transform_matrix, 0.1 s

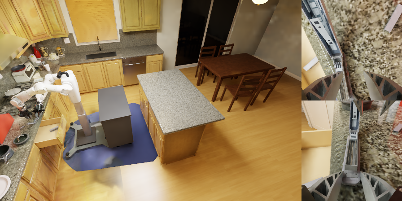R 442 259 7, 12 86 -50, 99 -14 -1, 27. L 487 340 73, 1 3 -100, 94 -35 0, 30. Camera -608 2021 1444, -22 -74 -64, -96 28 0
right matrix: 0.074 0.990 0.116 0.442 0.496 -0.138 0.857 0.259 0.865 -0.006 -0.502 0.007; gripper: 0.027
left matrix: 0.349 0.937 0.009 0.487 0.937 -0.349 0.027 0.340 0.029 -0.001 -1.000 0.073; gripper: 0.030

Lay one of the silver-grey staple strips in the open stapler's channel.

right matrix: 0.075 0.990 0.119 0.443 0.501 -0.141 0.854 0.257 0.862 -0.005 -0.506 0.006; gripper: 0.000
left matrix: 0.483 0.875 0.031 0.520 0.873 -0.484 0.051 0.347 0.060 0.003 -0.998 0.069
